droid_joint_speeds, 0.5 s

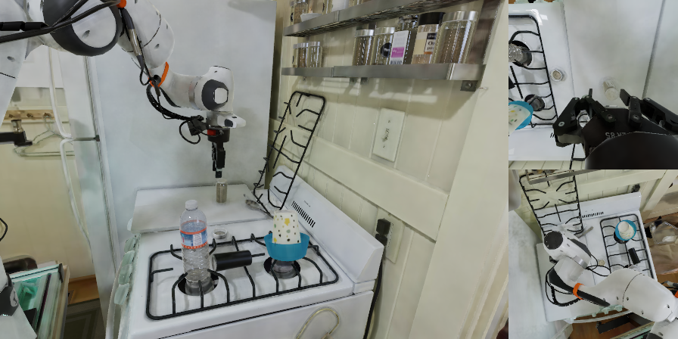R joints 11 26 21 -99 -9 121 46, 567 320 165, -4 0 -100, 21 98 -1, 66. Camera 247 -543 505, 45 83 -33, 89 -46 5

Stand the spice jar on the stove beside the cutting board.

[0.03, 0.07, -0.01, 0.07, -0.03, 0.02, 0.02, 0.23]
